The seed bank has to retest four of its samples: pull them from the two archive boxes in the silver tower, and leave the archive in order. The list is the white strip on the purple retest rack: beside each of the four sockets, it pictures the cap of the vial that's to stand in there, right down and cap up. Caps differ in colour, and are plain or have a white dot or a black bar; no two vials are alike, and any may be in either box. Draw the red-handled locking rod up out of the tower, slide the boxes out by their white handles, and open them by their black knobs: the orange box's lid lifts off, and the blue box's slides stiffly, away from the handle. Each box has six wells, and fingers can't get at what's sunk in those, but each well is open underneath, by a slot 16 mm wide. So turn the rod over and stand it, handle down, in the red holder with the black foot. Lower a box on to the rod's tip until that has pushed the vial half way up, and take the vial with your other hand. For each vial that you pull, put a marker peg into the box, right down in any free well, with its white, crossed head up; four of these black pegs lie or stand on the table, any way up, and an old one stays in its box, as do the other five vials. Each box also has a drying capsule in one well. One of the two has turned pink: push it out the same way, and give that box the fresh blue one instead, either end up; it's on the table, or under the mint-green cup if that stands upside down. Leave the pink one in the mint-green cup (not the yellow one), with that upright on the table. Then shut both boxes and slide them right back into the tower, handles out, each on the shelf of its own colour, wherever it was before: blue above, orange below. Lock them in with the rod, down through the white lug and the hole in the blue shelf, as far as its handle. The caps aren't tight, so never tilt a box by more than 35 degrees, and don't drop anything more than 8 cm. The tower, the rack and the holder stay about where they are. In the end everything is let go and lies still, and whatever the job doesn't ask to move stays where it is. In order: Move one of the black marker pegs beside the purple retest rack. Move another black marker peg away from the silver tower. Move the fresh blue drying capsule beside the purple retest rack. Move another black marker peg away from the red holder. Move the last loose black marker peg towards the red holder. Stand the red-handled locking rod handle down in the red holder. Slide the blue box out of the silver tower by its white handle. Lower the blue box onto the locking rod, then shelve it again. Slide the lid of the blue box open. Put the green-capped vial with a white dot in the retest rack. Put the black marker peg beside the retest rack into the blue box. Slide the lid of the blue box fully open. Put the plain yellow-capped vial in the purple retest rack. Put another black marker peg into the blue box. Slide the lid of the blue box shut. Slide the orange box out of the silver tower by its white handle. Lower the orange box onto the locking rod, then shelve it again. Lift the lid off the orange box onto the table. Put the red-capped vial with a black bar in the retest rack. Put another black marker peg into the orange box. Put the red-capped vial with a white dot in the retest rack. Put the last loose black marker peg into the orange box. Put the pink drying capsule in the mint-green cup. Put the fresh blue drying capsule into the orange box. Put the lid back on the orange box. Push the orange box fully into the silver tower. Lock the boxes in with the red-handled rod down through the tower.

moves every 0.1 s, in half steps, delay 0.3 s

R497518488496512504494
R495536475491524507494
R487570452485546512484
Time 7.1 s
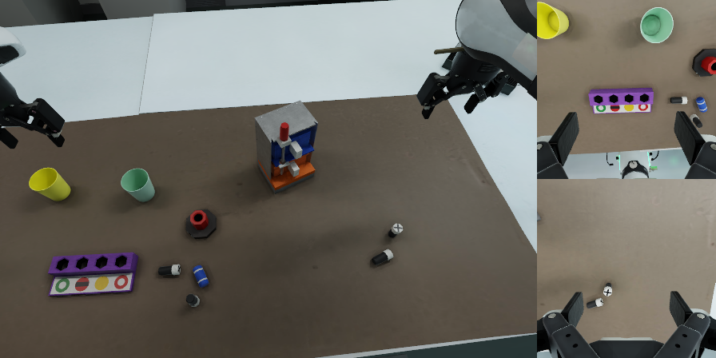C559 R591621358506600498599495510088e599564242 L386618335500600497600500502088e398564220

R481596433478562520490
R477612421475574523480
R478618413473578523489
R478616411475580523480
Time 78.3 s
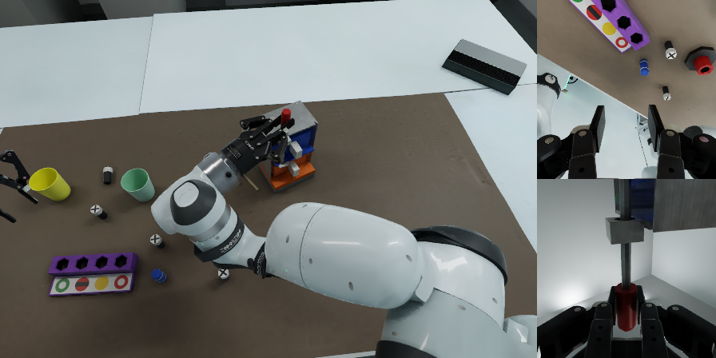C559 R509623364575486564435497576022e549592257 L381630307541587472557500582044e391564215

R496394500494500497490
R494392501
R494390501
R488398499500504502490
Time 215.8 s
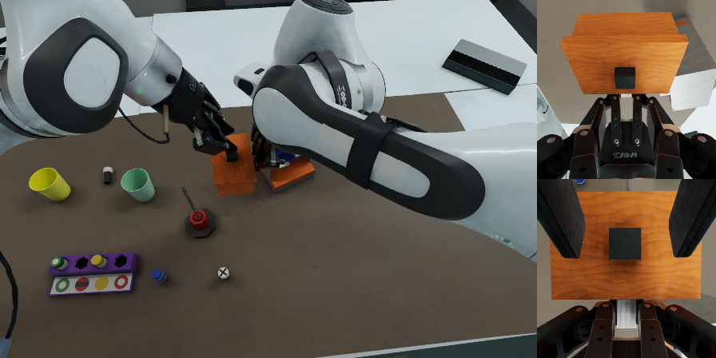C559 R489636337470595493481501598019e583567246 L481613335546588509482500598042e407564217

R498500504
R498500504
R498500504
R498500504 L500520500500500504500
L500538500499500508500
L500554500501498512500
L500564500500496514500
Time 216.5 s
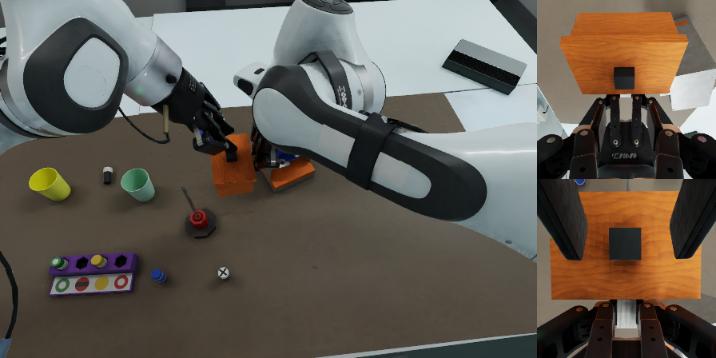C559 R489636337470595494481501598019e583567246 L481613335546588509482500598042e407564217

L500550500499496510500
L500530498499498506500
L498514498
L496506498
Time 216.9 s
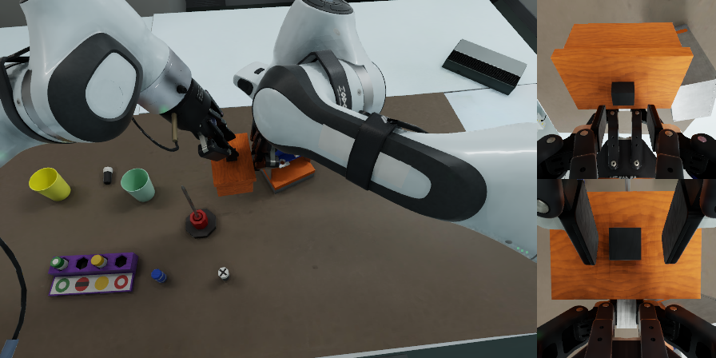C559 R489636337469595494482500598019e583567246 L481620335541591509482499598042e407564218

L498504498
L498504498
L498504496
L500504496
L500502496500498502460
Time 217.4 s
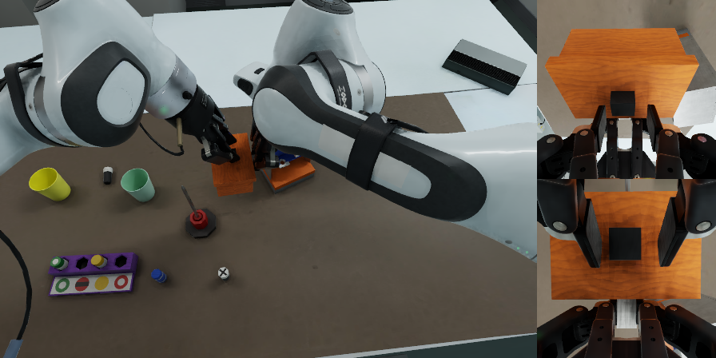C559 R489636337469595494482500598019e583567246 L481621335540591508482499598042e408564219

L498500496500498502460
L498498496500500500460
L496498498500500500476
L496498500500500500479
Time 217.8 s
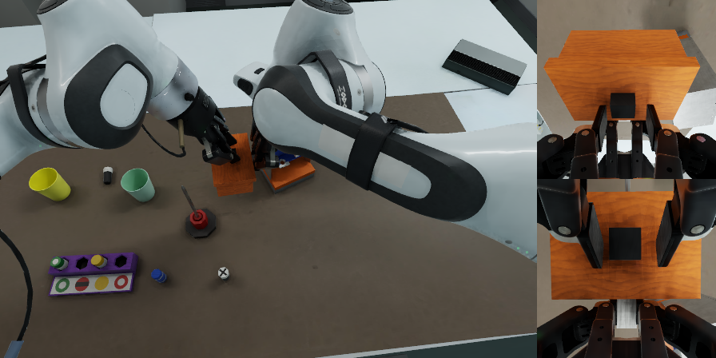C559 R489636337469595494482500598019e583567246 L481622335540591509481499598025e408564219

L496498500500500500479
L496498500500500500479
L496498498
L496498498
L496498498
L496498498
L498476498
L500454498
L484438482
L466428464
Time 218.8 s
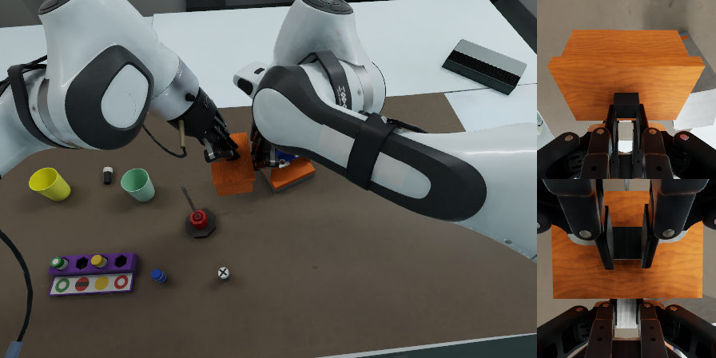C559 R489636337469595494482500598019e583567246 L481622335539591509481499598022e407564218

L427434435498500500490
L395442414498500498490
L363460412
L345474414499504494490
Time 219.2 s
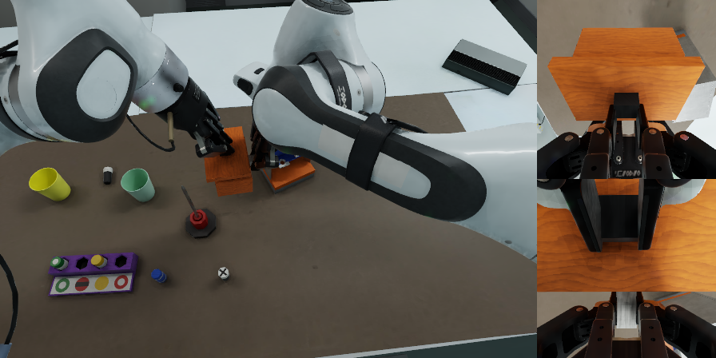C559 R489636337469595494482500598019e583567246 L477613332539591509481498598022e405563213

L337486425499504492490
L338494437499504490490
L342504452499506490490
L345510460499506490490
